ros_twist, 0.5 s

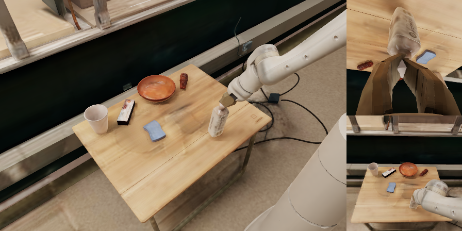R 449 -92 232, 43 11 -89, -26 97 0, 36. Camera 20 542 952, 52 -45 -73, -65 -76 0

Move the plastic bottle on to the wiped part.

twist: {linear: {x: 0.173, y: -0.121, z: -0.002}, angular: {x: 0.00, y: 0.01, z: -0.25}}
gripper: {position: 0.000}
